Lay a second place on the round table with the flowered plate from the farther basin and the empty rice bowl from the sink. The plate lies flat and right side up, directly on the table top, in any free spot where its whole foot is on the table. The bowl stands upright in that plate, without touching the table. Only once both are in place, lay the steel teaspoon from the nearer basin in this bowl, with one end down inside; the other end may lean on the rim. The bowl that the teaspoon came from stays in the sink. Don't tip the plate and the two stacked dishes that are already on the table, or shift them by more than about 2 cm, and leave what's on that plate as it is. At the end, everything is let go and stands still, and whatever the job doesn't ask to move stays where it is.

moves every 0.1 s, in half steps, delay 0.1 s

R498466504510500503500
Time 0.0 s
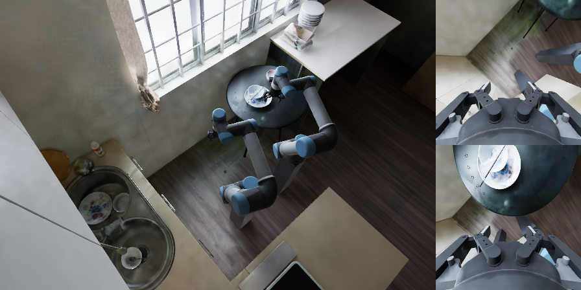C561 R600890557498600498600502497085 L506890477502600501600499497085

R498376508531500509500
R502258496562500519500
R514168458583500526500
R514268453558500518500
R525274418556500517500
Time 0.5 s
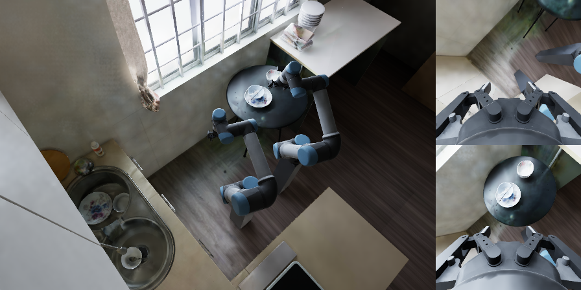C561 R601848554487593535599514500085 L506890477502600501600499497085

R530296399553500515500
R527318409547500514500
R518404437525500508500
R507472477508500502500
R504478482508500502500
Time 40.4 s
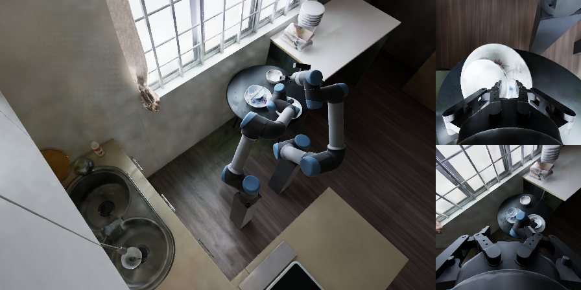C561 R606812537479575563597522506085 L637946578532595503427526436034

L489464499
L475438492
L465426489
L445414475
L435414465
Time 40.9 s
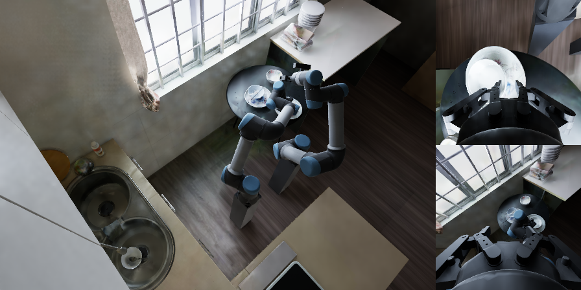C561 R606812537479575563597522506085 L634939577531595502427525436034

L426412457
L428414456
L435424461501502498500
L442434465
L466460479
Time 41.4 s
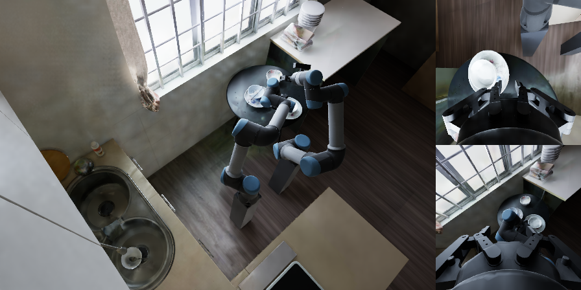C561 R606812537479575563597522506085 L618920568532595502427526437034

L483480489
L497496496
L496496498
L499496497
L498494499
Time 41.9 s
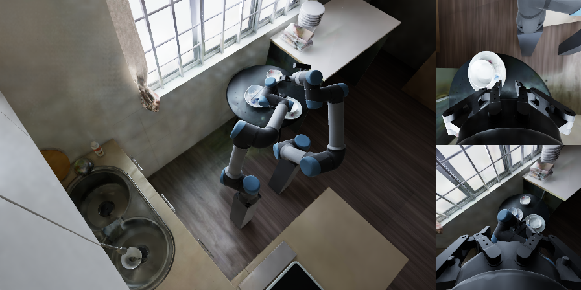C561 R606812537479575563597522506085 L615917566532595502427526437034

L500496500
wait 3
L495498502
L475498510500492500500
L446498520500484500500
L413498533498474499500
L380500539497466501500
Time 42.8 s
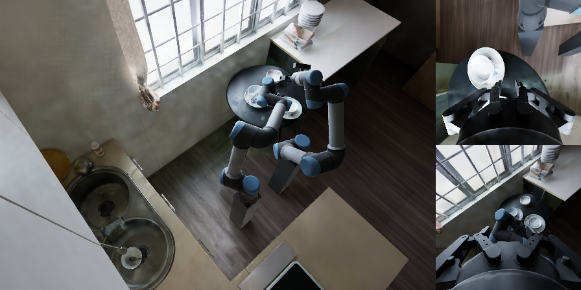C561 R606812537479575563597522506085 L609916568532595504431526433034

L349500544496456500500
L320502543496448500500
L291502539496440498500
L267504530496434500500
L242506516494428499500
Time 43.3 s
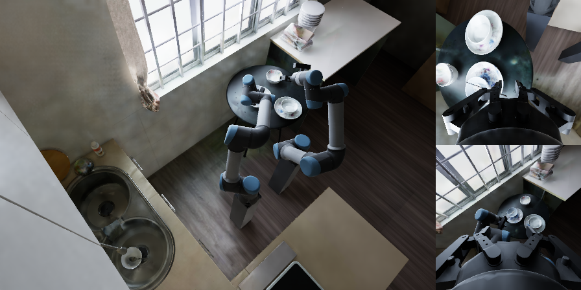C561 R606812537479575563597522506085 L571916577529595513461524411034

L222506494493424496500
L204506472494418495500
L191504443496414496500
L299504456496444498500
L296504435497442496500
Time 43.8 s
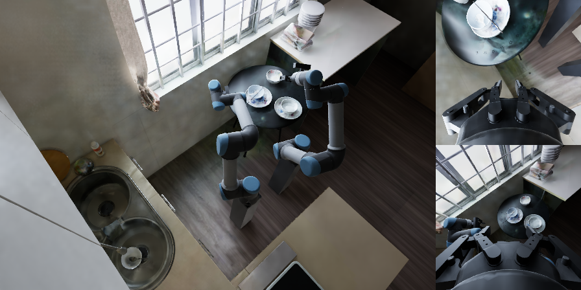C561 R606812537479575563597522506085 L509916572520595524519521404034

L271506405496432496500
L294506412497438496500
L297506391497438496500
L281504356498430495500
L304504368498436495500
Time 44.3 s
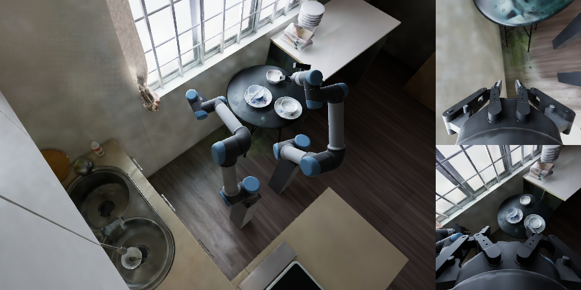C561 R606812537479575563597522506085 L465916552511595530560518422034

L317504347498436495500
L309506312499428493500
L330506329500436496500
L349506314500434496500
L351504277500428496500
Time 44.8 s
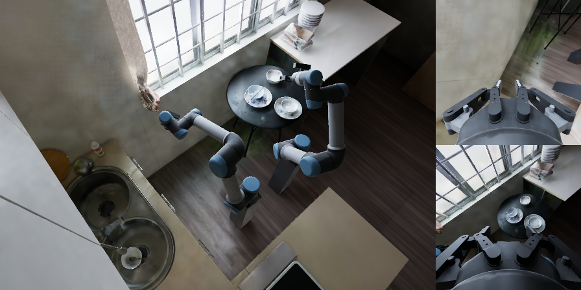C561 R606812537479575563597522506085 L423916515498595532592514463034

L368504297501436494500
L389504287503438495500
L399504258503430495500
L411504282502436496500
L435504280502438496500
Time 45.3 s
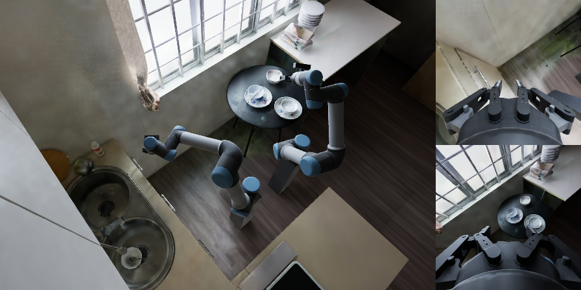C561 R606812537479575563597522506085 L395915464486595529598510516034

L449504256504434496500
L455504279503442495500
L477504285504444497500
L492504268504440497500
L495506293504446497500
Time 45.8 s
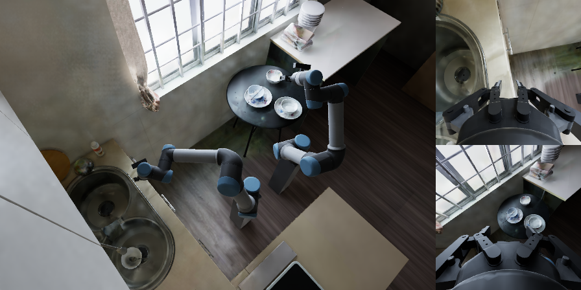C561 R606812537479575563597522506085 L387915425478595524586507551034

L510504304504448497500
L524504298504446497500
L544504230506428496500
L557506258504436497500
L563506286504442497500
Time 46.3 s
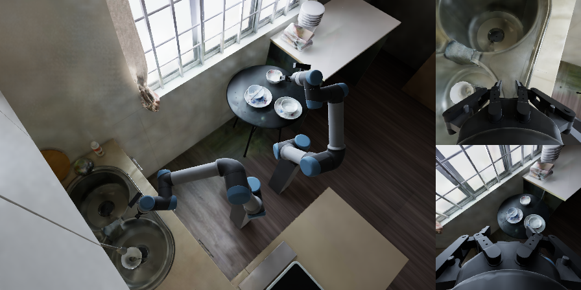C561 R606812537479575563597522506085 L392915366470594514547502588034

L564506315503450499500
L562506348504458500500
L555506380503466499500
L543506414503476499500
L526508448501484498500
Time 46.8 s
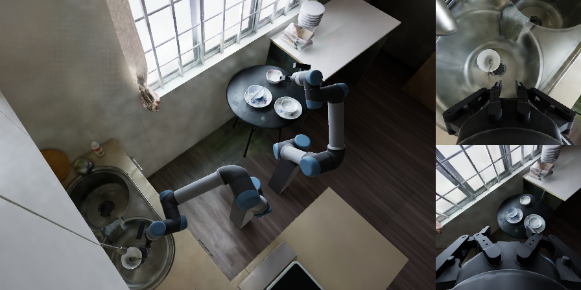C561 R606812537479575563597522506085 L405915330467594505515500599034

L512508477500494500500
L501508494
L499508497
L499506497
L501506498
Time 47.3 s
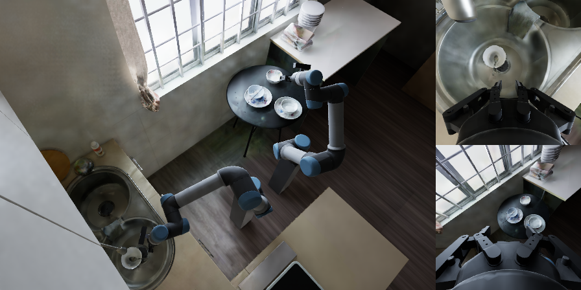C561 R606812537479575563597522506085 L407915325466594504510500599034

L501506498
L500504500
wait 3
L482536478501498498500
L445616431500496496500
L422694388498494495500
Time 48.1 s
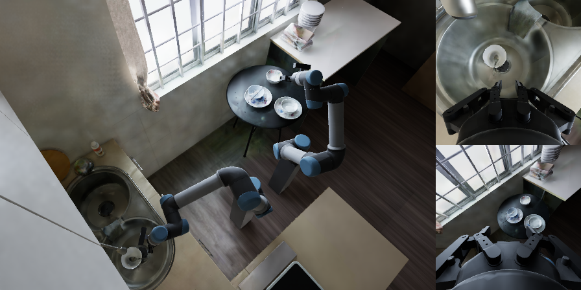C561 R606812537479575563597522506085 L405919323467594504510500600034

L433688396498496495500
L468606444
L490528484
hold
L498496499
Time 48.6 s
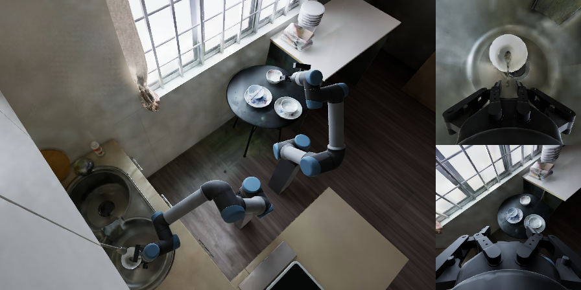C561 R606812537479575563597522506085 L396946308470595502507500600034

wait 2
L496512500
L487540498
L483554498500498500500
L488540501
L496516503
L499504502
L499504502
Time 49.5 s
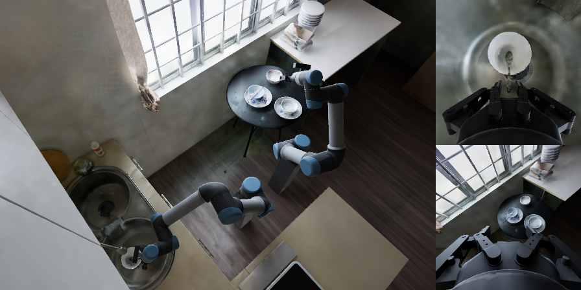C561 R606812537479575563597522506085 L393952308470595502507500600034

L501504503
L501504503
L501504503
hold
L500504500502500501466
L500506500502500501466
L500504500502500501467
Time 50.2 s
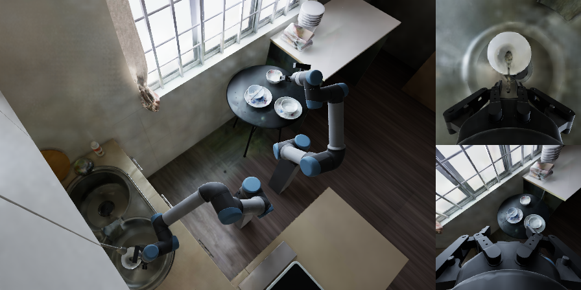C561 R606812537479575563597522506085 L393953308469595502507500600025

L500502500500500500482
L500502500500500500491
L500502500500500500491
L500502500500500500491
hold
L509484500
L520468501
L538438505
L549418509
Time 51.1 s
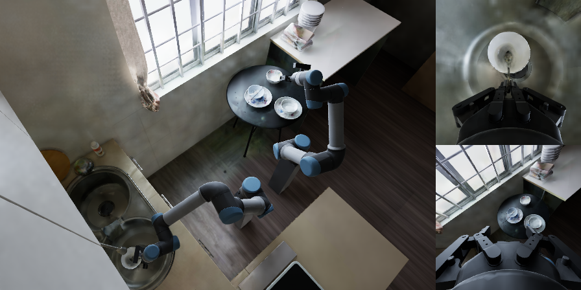C561 R606812537479575563597522506085 L395951308469595503507499600009

L564400516
L572396522
L576396531
L574394536
L569394541
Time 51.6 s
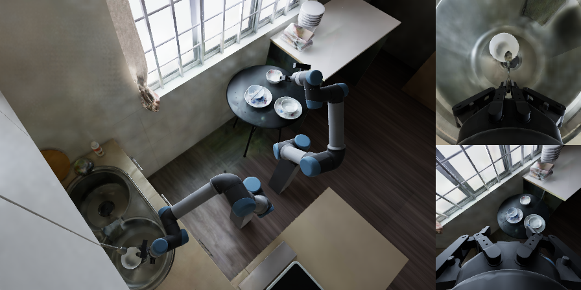C561 R606812537479575563597522506085 L410930313470595503506499600009

L567394544
L565396550
L564396552
L562394551
L562394551
